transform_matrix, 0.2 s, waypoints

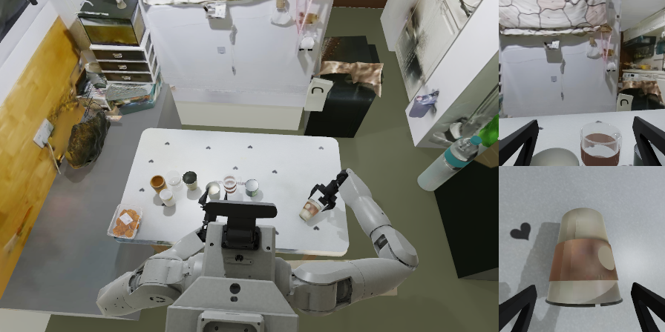R 477 -345 74, -32 48 -81, 62 76 21, 89. L 461 150 187, 94 -17 31, -18 -98 2, 89. Camera -131 -38 1462, 50 3 -86, 6 -100 0
right matrix: -0.718 0.616 -0.324 0.477 0.434 0.760 0.483 -0.345 0.544 0.206 -0.814 0.074; gripper: 0.089
left matrix: -0.300 -0.184 0.936 0.461 0.075 -0.983 -0.170 0.150 0.951 0.019 0.308 0.187; gripper: 0.089

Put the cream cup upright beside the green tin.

right matrix: -0.713 0.611 -0.345 0.464 0.426 0.768 0.479 -0.332 0.558 0.195 -0.807 0.049; gripper: 0.090
left matrix: -0.300 -0.184 0.936 0.461 0.075 -0.983 -0.169 0.150 0.951 0.019 0.308 0.187; gripper: 0.090
